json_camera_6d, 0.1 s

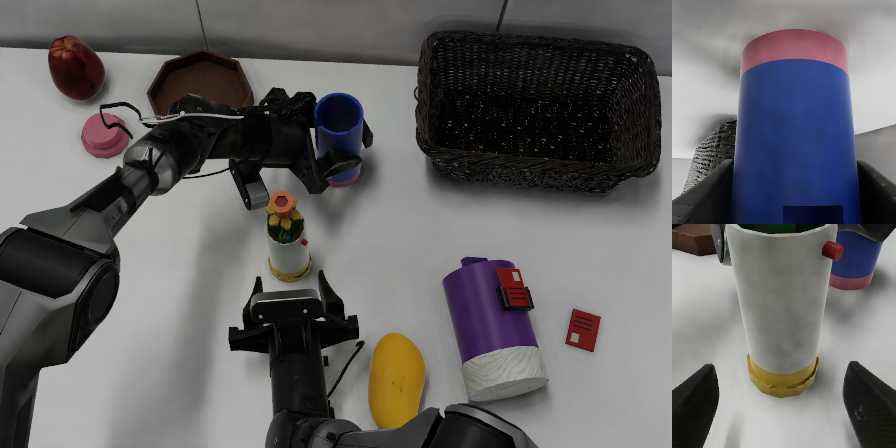R -53 72 959, -10 -68 73, 99 -10 4, 68. L 4 -102 1016, 73 -4 68, -39 -84 38, 58. Camera 951, 0 -41 -91
{"right": {"position": [-0.053, 0.072, 0.959], "rotation": [-0.046, -0.730, -0.682, 0.994, -0.100, 0.040], "gripper": 0.068}, "left": {"position": [0.004, -0.102, 1.016], "rotation": [-0.560, 0.544, 0.625, -0.395, -0.838, 0.376], "gripper": 0.058}}

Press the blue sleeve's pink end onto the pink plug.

{"right": {"position": [-0.053, 0.072, 0.959], "rotation": [-0.046, -0.730, -0.682, 0.994, -0.100, 0.040], "gripper": 0.070}, "left": {"position": [0.003, -0.107, 1.006], "rotation": [-0.558, 0.543, 0.627, -0.394, -0.839, 0.376], "gripper": 0.047}}
